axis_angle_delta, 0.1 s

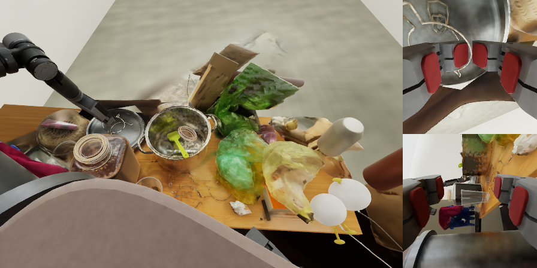R 193 -62 149, 32 94 -8, -2 -7 -100, 92. L 337 685 78, 24 23 -94, 1 97 24, 7. Base. Head 29 56. Camera 71 39 793, 49 26 -83, 48 -88 1

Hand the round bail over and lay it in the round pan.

right position: 0.0 0.0 0.0; rotation: 0.92 -0.33 0.22 0.1; gripper: 9.5
left position: 0.0 0.1 -1.6; rotation: -0.06 0.53 -0.85 0.1; gripper: 0.6
head: 0.1 -0.1
